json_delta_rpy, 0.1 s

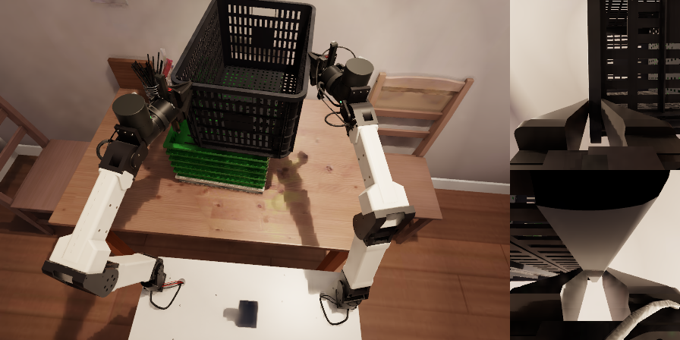R 526 -118 505, 86 51 -3, 4 -2 100, 14. L 369 184 510, 91 -41 -2, -2 1 -100, 15. Camera -177 -16 1004, 54 3 -84, 8 -100 2

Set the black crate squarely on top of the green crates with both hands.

{"right": {"position": {"x": 1.4, "y": 12.5, "z": -1.2}, "grip": 0.00}, "left": {"position": {"x": 1.2, "y": 12.7, "z": -1.2}, "rotation": {"roll": 0.1, "pitch": -0.2, "yaw": 0.0}, "grip": 0.00}}
